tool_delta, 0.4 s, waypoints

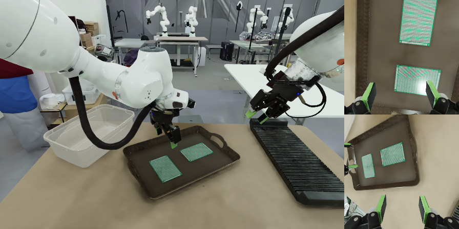R 290 318 572, -51 85 13, 84 47 26, 60. L -16 421 578, 10 98 15, 61 6 -79, 87. Camera 515, 1 47 88, 100 -1 0

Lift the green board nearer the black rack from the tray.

R535505463530488532484 L583534548491480517500
